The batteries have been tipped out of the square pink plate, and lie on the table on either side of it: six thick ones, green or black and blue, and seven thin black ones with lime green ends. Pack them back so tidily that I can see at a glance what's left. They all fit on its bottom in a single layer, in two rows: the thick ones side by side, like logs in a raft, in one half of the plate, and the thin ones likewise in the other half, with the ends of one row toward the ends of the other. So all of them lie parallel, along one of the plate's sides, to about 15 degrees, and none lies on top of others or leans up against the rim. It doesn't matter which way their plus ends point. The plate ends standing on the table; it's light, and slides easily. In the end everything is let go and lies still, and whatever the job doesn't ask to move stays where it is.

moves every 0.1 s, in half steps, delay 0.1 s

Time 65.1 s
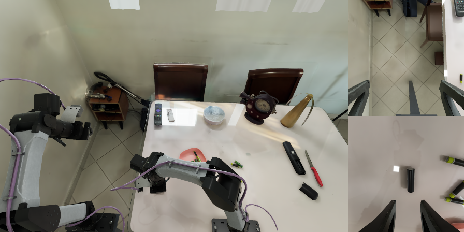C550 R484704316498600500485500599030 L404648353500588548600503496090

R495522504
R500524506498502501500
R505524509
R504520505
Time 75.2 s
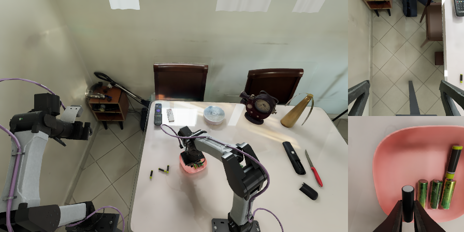C550 R523711350497600506592501540013 L404648353500588548600503496089

R511544488492500494500
R511542488490502495500
R511540488490500495500
R510536486490500495500
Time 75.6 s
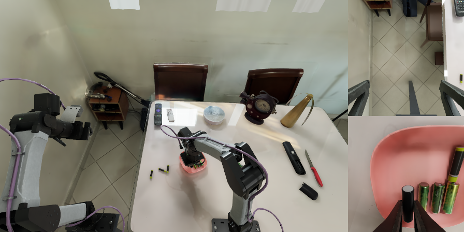C550 R523713350497600506592501540013 L404648353500588548600503496089

R510534486492500494500
R511534484492500494500
R511534484492500494500
R510528486492500494500
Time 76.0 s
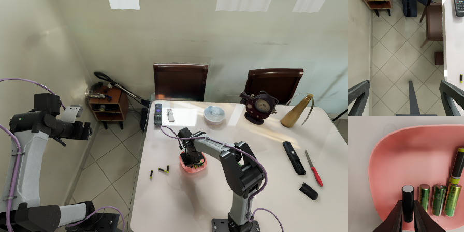C550 R523714349497600505592501540013 L404648353500588548600503496089

R506516492494500496500
R502504499
hold
hold
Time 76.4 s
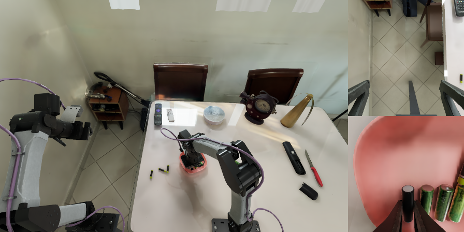C550 R524717348499600502592500540013 L404648353500588548600503496089

hold
R499498503500500500514
R498498501
R500498500500500500496
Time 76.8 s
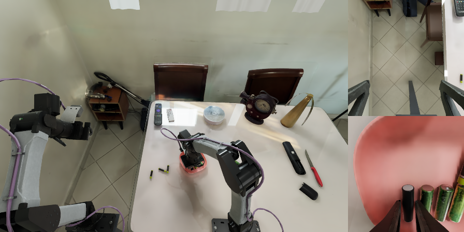C550 R524717348499600502592500540017 L404648353500588548600503496089

R501498502500500500490
R499498503
hold
hold
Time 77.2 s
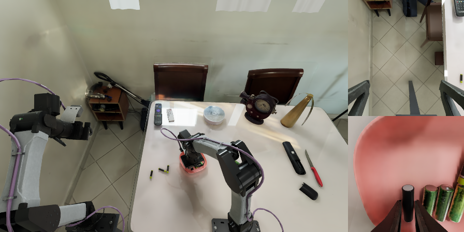C550 R524717348499600502592500540016 L404648353500588548600503496089

hold
R503492503503500501500
R506486504503500503500
R509486508
R511486507
